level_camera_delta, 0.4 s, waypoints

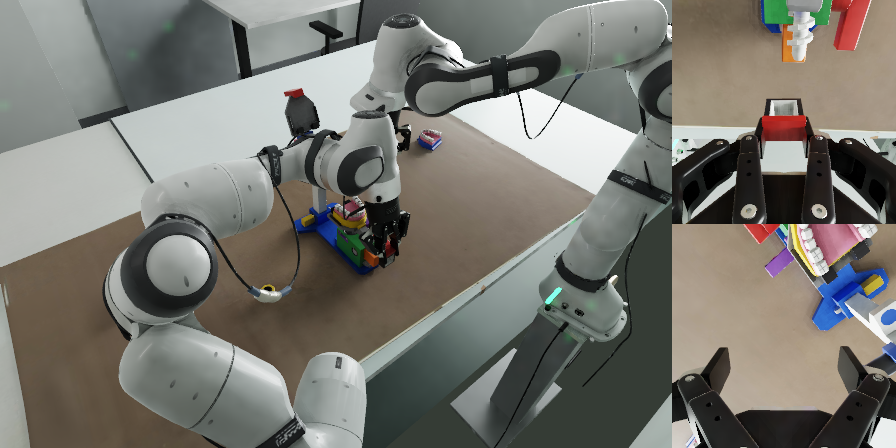R 99 618 855, -7 99 7, -100 -8 4, 87. L 126 734 638, 18 97 -19, 78 -2 62, 37. Camera 868, 0 70 71, 100 0 0

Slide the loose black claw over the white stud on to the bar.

R538502552501531509501 L485494532498505501463
